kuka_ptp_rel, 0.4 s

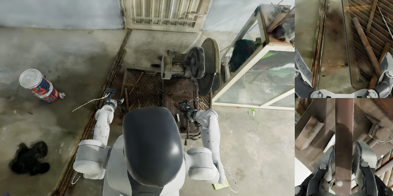R joints -106 -56 100 -117 -46 -38 73, 362 -262 130, 40 42 -81, 72 -69 0, 31. L joints 106 -85 -90 -107 84 -8 -39, 451 256 121, 80 -10 -59, -13 -99 -2, 126. Camera -25 8 1343, 37 0 -93, 6 -100 2

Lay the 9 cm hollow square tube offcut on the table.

R: PTP_REL {A1 11.99, A2 0.65, A3 -18.87, A4 2.95, A5 -2.34, A6 1.73, A7 -0.51}
R: GRIP(0.0)
